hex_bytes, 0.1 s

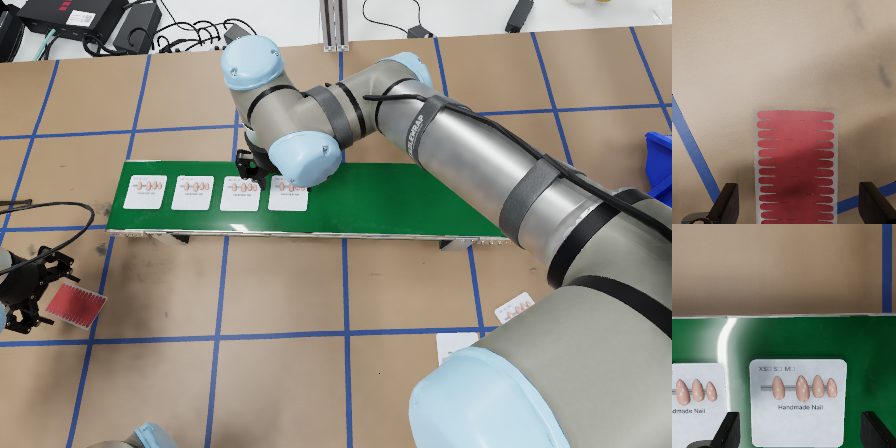R -130 709 394, 0 100 0, 100 0 -5, 82. L -552 768 198, 1 100 0, 35 0 94, 79. Camera 811, -5 91 40, 100 5 0

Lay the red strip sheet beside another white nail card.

8008008008008008000E3800800800800800800190
